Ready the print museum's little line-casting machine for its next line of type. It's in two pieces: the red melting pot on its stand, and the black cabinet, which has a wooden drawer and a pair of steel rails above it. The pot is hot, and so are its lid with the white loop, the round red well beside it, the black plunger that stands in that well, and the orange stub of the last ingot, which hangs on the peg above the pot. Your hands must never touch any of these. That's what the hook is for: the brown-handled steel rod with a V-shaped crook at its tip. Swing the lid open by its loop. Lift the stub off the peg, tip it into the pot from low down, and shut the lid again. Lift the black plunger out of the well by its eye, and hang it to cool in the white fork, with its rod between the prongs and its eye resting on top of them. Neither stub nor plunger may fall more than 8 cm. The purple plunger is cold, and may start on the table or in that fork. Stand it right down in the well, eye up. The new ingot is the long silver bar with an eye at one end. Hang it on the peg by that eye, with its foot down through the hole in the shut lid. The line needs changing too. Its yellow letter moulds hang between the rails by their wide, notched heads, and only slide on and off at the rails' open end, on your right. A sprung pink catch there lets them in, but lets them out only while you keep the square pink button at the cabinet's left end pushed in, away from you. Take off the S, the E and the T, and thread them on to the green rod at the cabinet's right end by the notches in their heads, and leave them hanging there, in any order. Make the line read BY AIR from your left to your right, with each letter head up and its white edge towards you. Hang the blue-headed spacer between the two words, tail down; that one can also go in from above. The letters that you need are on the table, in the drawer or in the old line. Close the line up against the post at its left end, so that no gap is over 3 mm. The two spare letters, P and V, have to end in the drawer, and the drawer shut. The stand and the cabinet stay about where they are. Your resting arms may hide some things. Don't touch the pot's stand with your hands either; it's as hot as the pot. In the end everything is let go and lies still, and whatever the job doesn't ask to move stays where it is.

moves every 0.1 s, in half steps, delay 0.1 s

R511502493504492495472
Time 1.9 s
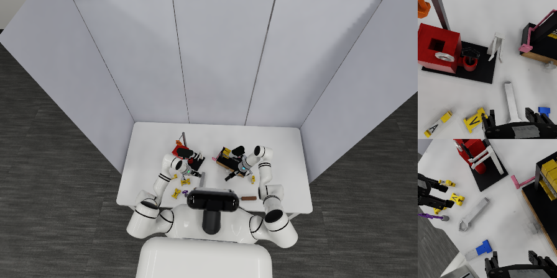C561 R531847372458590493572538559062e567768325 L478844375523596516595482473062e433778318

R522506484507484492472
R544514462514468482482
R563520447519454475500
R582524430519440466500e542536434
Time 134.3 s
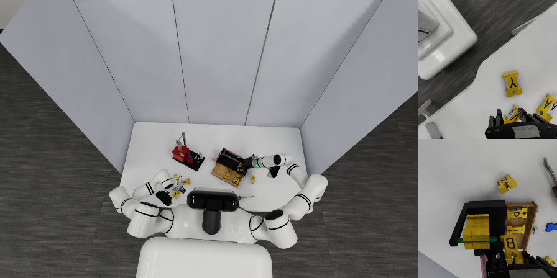C561 R546833386452584526451499413036e607742321 L457854357510598518420498560036e404766315

L448514473488476505500
L464510482492484504500
L482506490497492501500
L487504494
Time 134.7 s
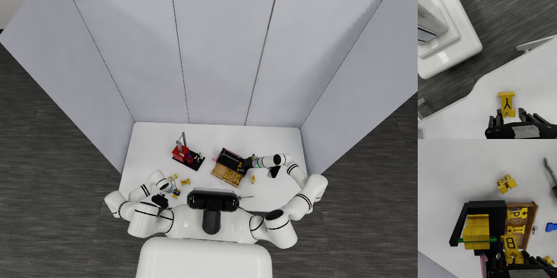C561 R546833386452584526451499413036e607742321 L448856352507599513412500547036e401766310

L494500498
L495500496
L495500496
L495502496
L497502497
hold
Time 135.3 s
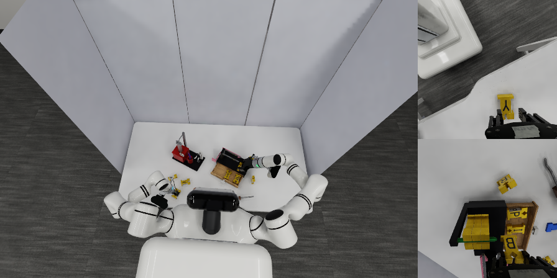C561 R546833386452584526451499413036e607743321 L448856352506599512411500546036e401766310

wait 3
R508500513
R517500524
R521500532
R519502531
R512502527
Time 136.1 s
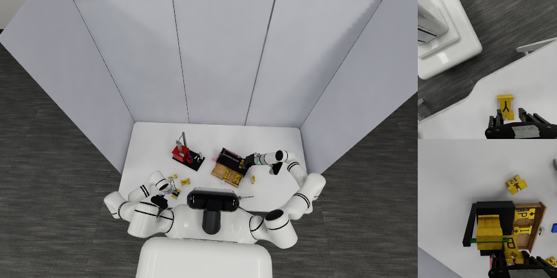C561 R550833391452584526451500413036e605743323 L447857351506599512411500546036e401766310

R504502520
R489500513
R481500513
R475500513
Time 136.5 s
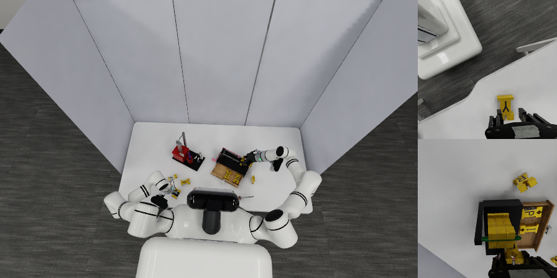C561 R550833395452584526451499413036e602744326 L447857351506599512411500546036e401766310

R474502515
R469502517
R467502517
R472500516
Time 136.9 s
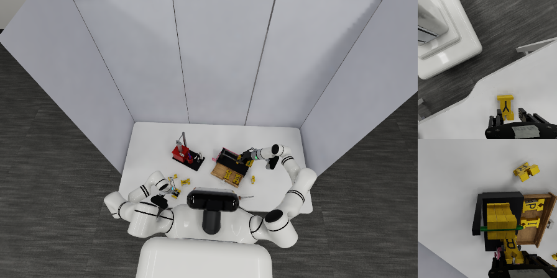C561 R545834398452584526451499413036e598745329 L447857351506599512411500546036e401766310

R474500515
R487502508
R495500503
hold
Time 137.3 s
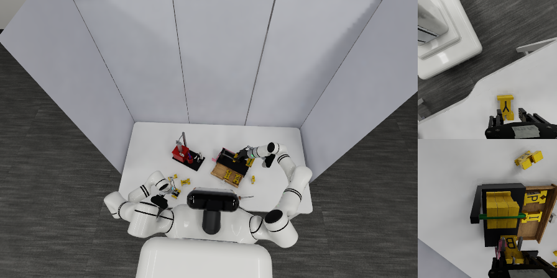C561 R541833401452584526451499413036e594745331 L447857351506599512411500546036e401766310

hold
R489502507
R479502514502500501490
R460502521
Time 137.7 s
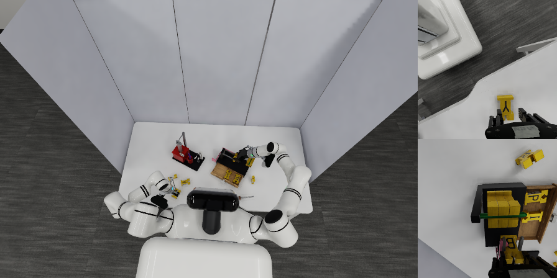C561 R540834402452584526451499413036e593745332 L447857351506599512411500546036e401766310

R454502525
R450500526
R452500525
R462502519
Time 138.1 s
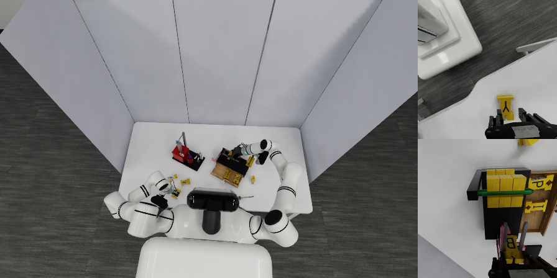C561 R532834406452583527451500413036e585746336 L447857351506599512411500546036e401766310

R470502515
R480502510
R482502509
R490502505
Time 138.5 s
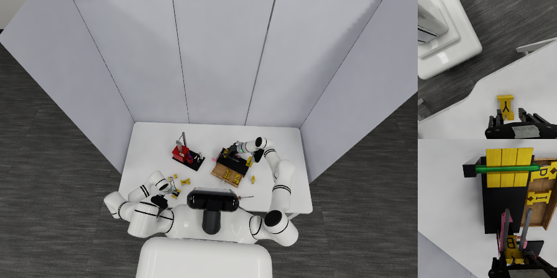C561 R527834409452583527451500413036e578746339 L447857351506599512411500546036e401766310

R496500501
hold
hold
hold
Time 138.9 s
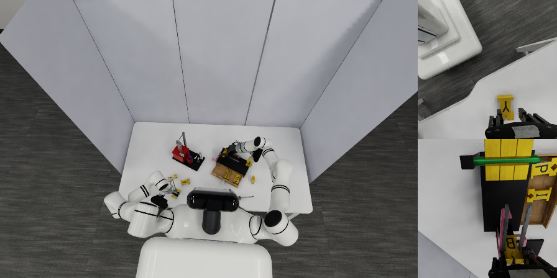C561 R525834410451583527451500413036e577746339 L447857351506599512411500546036e401766310

hold
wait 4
R499500502500502500515 L501516503
R499500502500502500515 L503534505
R499500502503500499512 L506544506
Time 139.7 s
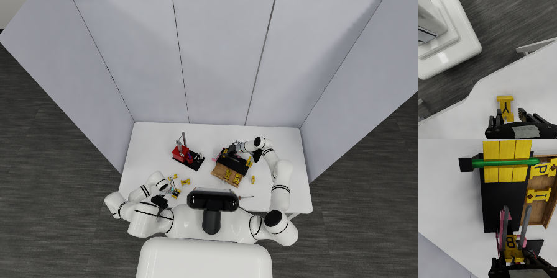C561 R525835409452583527451499413043e577746339 L447859352506599512411500546036e402766309

L506546506
R509486497 L507538504
R517472493 L505526504
R520466490498504499500 L505512504
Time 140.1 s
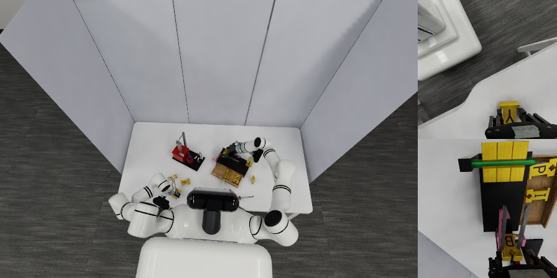C561 R526833409452583527451500413050e580745339 L448867352506599512411500546036e405769309

R520468490497508497500 L503504503
R502478482485522493500 L503500503
R486484477474538490500
R458484468466556489500
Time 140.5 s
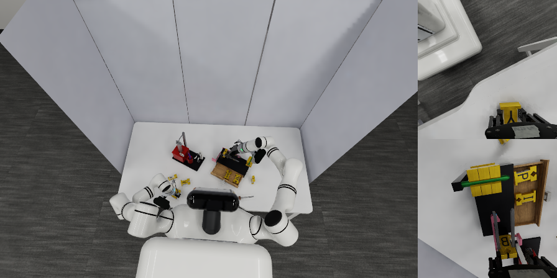C561 R529829405458587525438493422050e584739339 L448868353506599512411500546036e405770309

R445486461462572488500
R436490456462576494500
R427496451464576501500
R433508447461580511500
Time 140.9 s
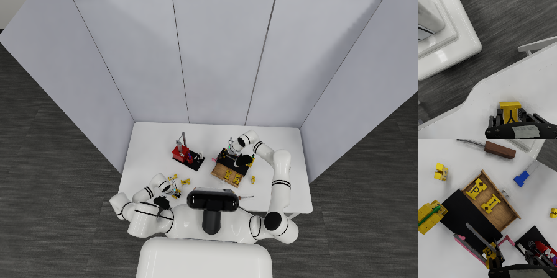C561 R520827398475595517406480471050e574731345 L448868353506599512411500546036e405770309

R431512446461580517500e462524500
R436516450462578521500e480534496
R441522447461576523500
R451520455465564522500
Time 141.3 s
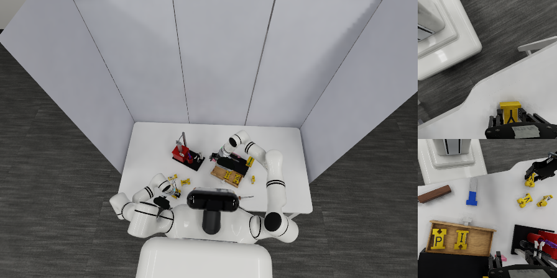C561 R508828389469595507412469536050e567734345 L448868353506599512411500546036e405770309

R455514464472550522500
R468512475480532517500
R479510481486518510500
R487506487492508506500
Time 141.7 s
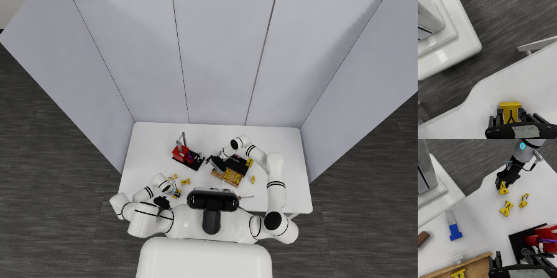C561 R501830384459591502433468567050e568738344 L448868353506599512411500546036e405770309

R490504491
R494504492
R494502494
R494502494 L500500500499500502475
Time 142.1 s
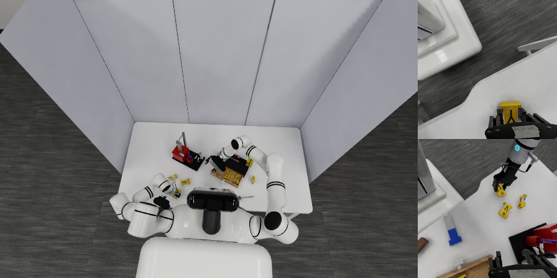C561 R501830383457590501435469569050e568739344 L448868353506599512411500546036e405770309

R494502494 L500500500499500502475
R496502494 L500500500500500500483
R497502497 L499500497500500500488
L499500497500500500488
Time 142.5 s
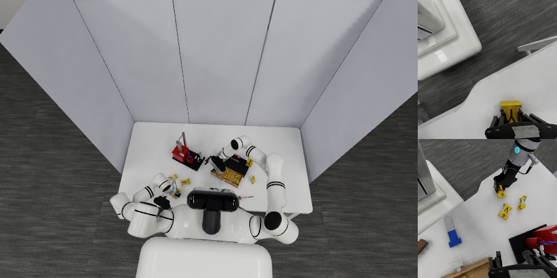C561 R500831383457590501435468569050e568739344 L448868353506599512411500546024e406770310

L498500499500500500488
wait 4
L500486500
L500472500
L519464512508504496490
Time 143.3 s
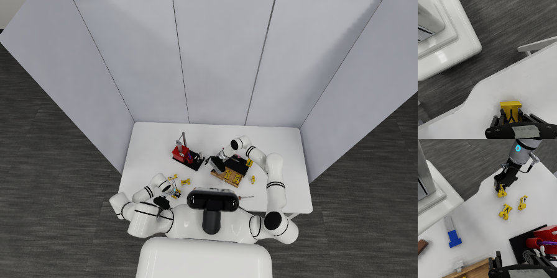C561 R500831382457590501435469569050e568739344 L448866352506599512411500546024e405769309

L534462526515510492490
L565460546529520488490
L586460559540526486490
L611456567548530482490
